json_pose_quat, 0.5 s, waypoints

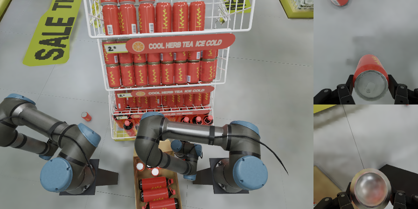R 138 -245 191, -15 -36 -92, -40 -83 39, 65. L 325 748 155, 0 0 -100, -71 -71 0, 65. Camera -28 -9 1564, 42 -1 -91, -1 -100 0
{"right": {"position": [0.138, -0.245, 0.191], "rotation": [0.196, 0.956, -0.217, -0.032], "gripper": 0.065}, "left": {"position": [0.325, 0.748, 0.155], "rotation": [0.001, -0.924, 0.382, 0.000], "gripper": 0.065}}

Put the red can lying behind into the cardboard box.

{"right": {"position": [0.105, -0.144, 0.275], "rotation": [0.180, 0.979, 0.082, 0.050], "gripper": 0.045}, "left": {"gripper": 0.045}}
